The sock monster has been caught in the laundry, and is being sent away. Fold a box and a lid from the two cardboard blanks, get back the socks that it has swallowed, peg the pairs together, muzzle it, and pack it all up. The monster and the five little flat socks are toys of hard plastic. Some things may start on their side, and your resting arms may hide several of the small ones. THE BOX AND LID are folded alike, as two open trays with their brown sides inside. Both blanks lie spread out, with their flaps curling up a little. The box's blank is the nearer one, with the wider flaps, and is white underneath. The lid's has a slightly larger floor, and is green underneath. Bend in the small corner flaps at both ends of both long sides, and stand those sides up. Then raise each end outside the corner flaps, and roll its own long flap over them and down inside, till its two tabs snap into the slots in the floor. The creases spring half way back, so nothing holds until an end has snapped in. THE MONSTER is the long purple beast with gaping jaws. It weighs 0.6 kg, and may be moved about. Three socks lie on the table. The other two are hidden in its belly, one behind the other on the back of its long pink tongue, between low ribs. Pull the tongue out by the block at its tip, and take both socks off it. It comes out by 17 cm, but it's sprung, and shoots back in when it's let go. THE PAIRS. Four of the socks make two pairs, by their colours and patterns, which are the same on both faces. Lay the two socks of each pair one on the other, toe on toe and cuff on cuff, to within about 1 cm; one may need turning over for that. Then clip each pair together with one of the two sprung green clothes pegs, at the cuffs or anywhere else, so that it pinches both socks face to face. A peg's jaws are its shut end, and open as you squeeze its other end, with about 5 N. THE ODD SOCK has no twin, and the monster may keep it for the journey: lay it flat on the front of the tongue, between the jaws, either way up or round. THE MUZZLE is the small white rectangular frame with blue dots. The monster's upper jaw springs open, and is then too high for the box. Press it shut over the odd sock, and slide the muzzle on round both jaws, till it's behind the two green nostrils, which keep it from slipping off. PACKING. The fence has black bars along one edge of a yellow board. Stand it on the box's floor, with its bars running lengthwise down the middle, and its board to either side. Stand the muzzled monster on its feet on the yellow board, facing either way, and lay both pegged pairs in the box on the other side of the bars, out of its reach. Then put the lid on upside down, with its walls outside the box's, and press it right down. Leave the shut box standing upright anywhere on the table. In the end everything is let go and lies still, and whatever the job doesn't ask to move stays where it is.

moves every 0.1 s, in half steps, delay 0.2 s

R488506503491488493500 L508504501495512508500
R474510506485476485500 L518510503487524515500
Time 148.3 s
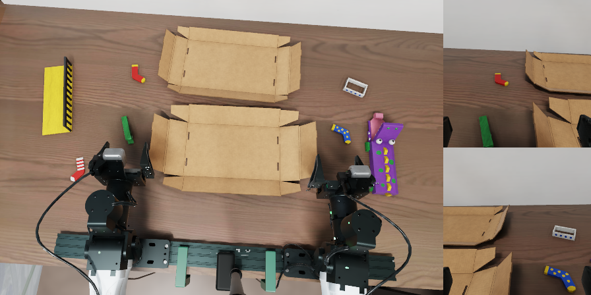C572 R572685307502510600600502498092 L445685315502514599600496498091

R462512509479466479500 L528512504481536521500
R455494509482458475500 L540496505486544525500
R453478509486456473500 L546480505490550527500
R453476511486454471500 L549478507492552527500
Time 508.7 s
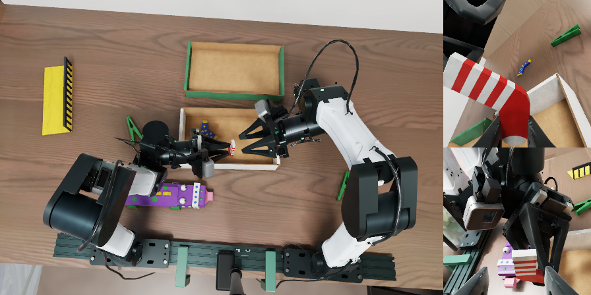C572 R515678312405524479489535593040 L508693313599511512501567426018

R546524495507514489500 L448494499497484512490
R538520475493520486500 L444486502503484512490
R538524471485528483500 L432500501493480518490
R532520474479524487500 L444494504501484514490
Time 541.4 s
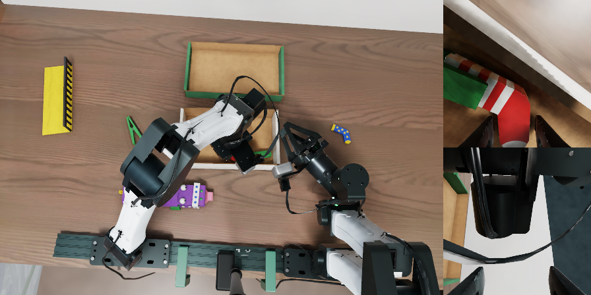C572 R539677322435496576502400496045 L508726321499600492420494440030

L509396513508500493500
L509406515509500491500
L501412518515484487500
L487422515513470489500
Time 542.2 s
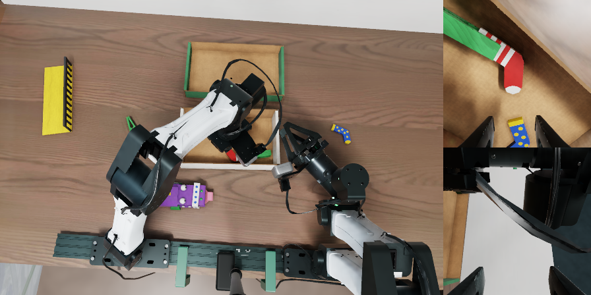C572 R539677322435496576502400496045 L506711322502600494427497432030

L460466505507440489505
L460466507509438489500
L458468505509438489500
L458468505509438489500
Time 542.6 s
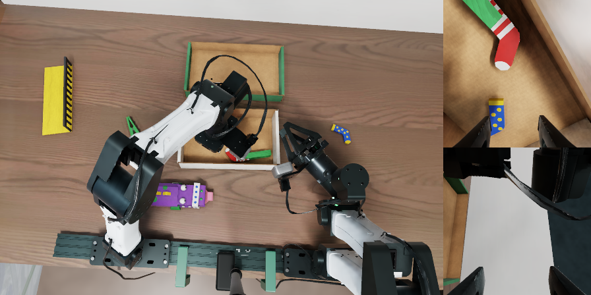C572 R539677322435496576502400496045 L500709323507600498448502415035

R486508507486508499500 L458472505509438489500
R475518510474516498500 L458472505509438489500
R479490511490516499500 L468476502506454494500
R488468523498520498500 L470478504506456494505
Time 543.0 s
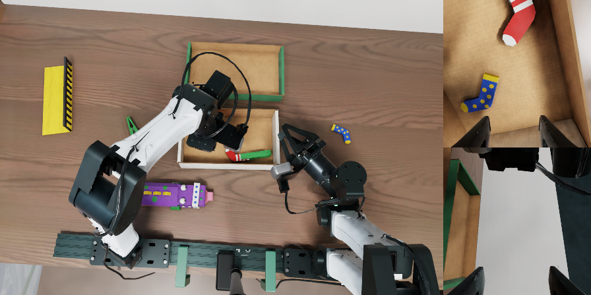C572 R537683322436505576501400508045 L494707324510599505473507404036

R488476527492522499500 L472480506508458493505
R484478523490522499500 L468480504508458493500
R493466522500518502500 L476476504508468495500
R497466522500518504500 L478478503508472495500
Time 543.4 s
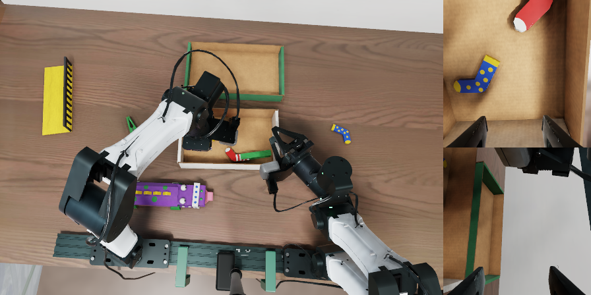C572 R533687322441518579498402521045 L490707324512599508493509401040

R493470518496516504500 L478482505508474497500
R487472517494514504500 L474482506508472497500
R487466517496514506500 L474482506508472497500
R485468517496516506500 L474480506510472497500
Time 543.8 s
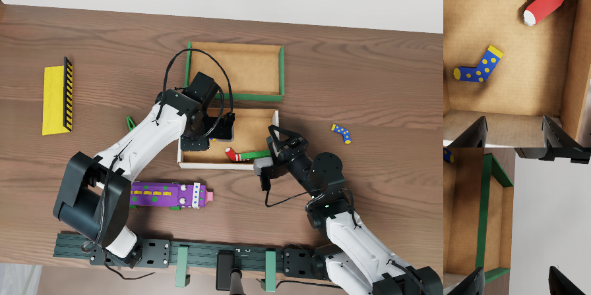C572 R532689323447525581497404528045 L488706324513599510504509401040

R487466517498514506500 L476480506510476497500
R493464516504510506500 L480480505508482499500
R499462514506508506500 L484482503506486500500
R497466510506504506500 L486482503506490502500
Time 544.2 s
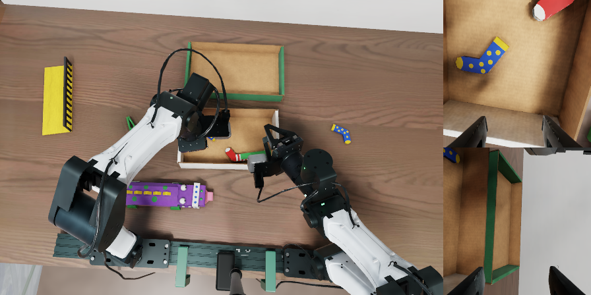C572 R530689324451531582498406534045 L486706325513598512513511401040

R493466509509502507500 L486482503506490502500
R493462509509502507500 L486482503506490502500
R493464509509502507500 L486482503506492502500
R492466507508502505500 L488482503506492502500
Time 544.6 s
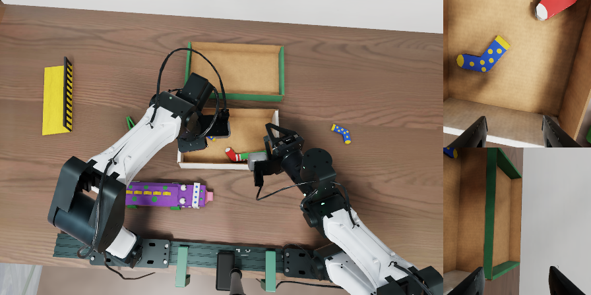C572 R530689325453531583499406534045 L486706325513598513515511402040

R490468507508500505500 L488482503506492502500
R490466507508500505500 L488482503506492502500
R490468507506500506500 L488482503506492502500
R490466507508500505500 L488482503506492502500
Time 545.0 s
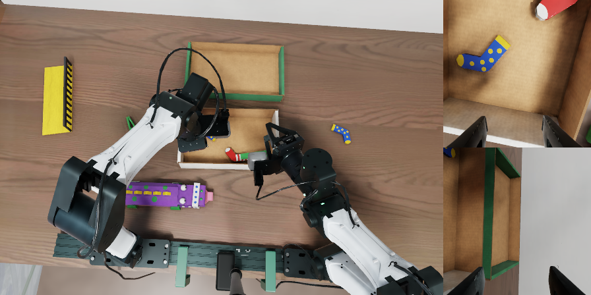C572 R531689325453531583499406534045 L486706325513598513515511402040

R490466507508500505500 L488484503506494500500
R490466507508500505500 L490490501
R490466507508500505500 L492498499
R490468507506500506500 L496504496
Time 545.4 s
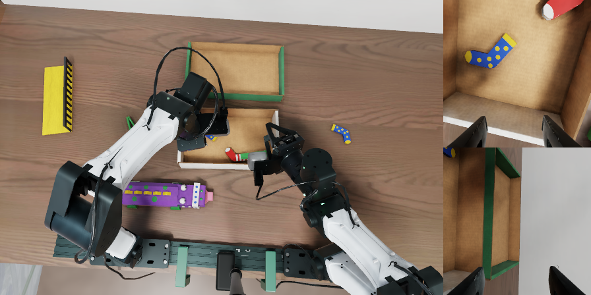C572 R531689325453531583499406534045 L485703326513598516517514402040

R494470506506500506500 L496504496
R496476504506500506500 L498502498
R498484502
R498484502
